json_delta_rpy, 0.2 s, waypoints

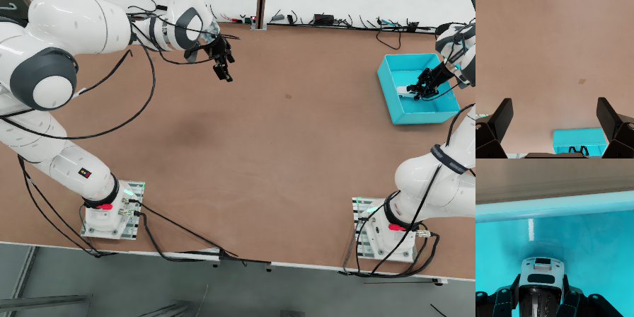R 581 -738 31, -1 25 -97, -100 2 1, 50. L 441 96 263, -1 -42 -91, 100 -2 0, 88. Camera -281 26 1085, 41 3 -91, 7 -100 0

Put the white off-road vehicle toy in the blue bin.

{"right": {"position": {"x": 2.8, "y": -0.3, "z": -0.9}, "rotation": {"roll": 0.5, "pitch": -0.7, "yaw": 0.4}, "grip": 0.12}, "left": {"position": {"x": 0.0, "y": 0.1, "z": 0.0}}}
